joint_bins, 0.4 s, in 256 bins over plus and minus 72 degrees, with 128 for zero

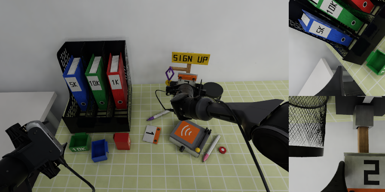R joints 36 123 -78 -92 44 -61, 507 -126 110, 86 -25 -45, 25 97 -6, 71. L joints -8 38 -24 9 25 45, 232 285 210, 84 -2 -54, -47 -52 -71, 69. Camera 23 24 591, 67 4 -74, 0 -100 -5

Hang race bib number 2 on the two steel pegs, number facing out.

128 128 128 128 128 128 167 128 128 128 128 128 128 176
